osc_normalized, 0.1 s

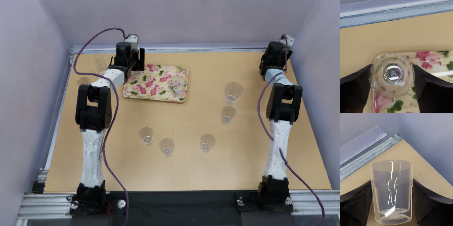R 683 -504 29, 74 -59 -32, -62 -78 -1, 58. L 637 196 70, 86 -14 -50, -16 -99 0, 63. Camera -160 36 972, 49 0 -87, -2 -100 -1

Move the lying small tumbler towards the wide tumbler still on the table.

[-0.002, 0.002, -0.004, 0.000, 0.000, 0.000, -0.24, -0.004, -0.002, 0.059, -0.001, 0.006, 0.000, -0.86]
